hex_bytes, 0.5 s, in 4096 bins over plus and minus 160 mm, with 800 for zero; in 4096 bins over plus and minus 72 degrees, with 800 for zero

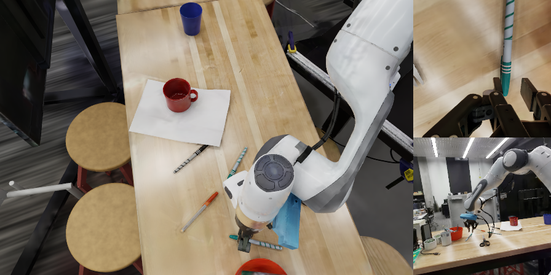R 94 854 149, -6 99 -14, -24 -15 -96, 30. Camera 896, 0 89 45, 100 0 0

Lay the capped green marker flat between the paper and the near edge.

8077FF8D37FE801803AE3
